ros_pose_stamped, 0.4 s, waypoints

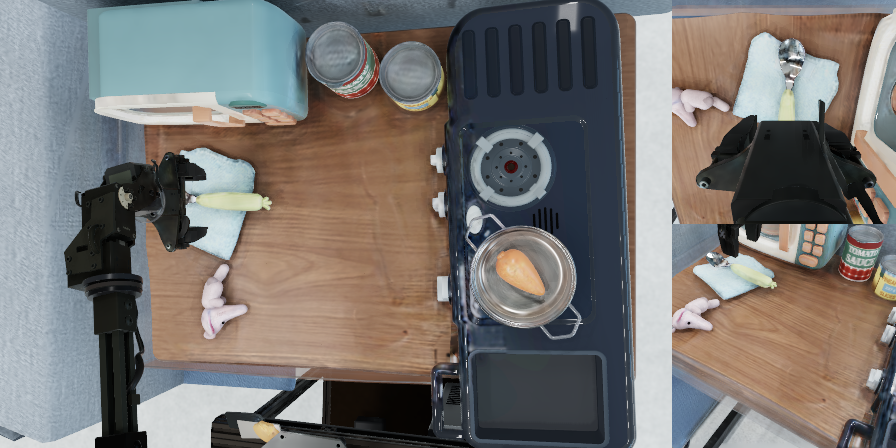R 354 118 83, 1 0 -100, 100 8 1, 51. Camera 366 -222 750, -3 26 -97, 7 -96 -26
pose: {position: {x: 0.3545, y: 0.1184, z: 0.0832}, orientation: {x: 0.677, y: 0.736, z: 0.005, w: 0.003}}
gripper: {position: 0.0509}

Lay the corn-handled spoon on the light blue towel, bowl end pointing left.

pose: {position: {x: 0.3559, y: 0.1164, z: 0.0856}, orientation: {x: 0.683, y: 0.731, z: 0.008, w: 0.004}}
gripper: {position: 0.0515}
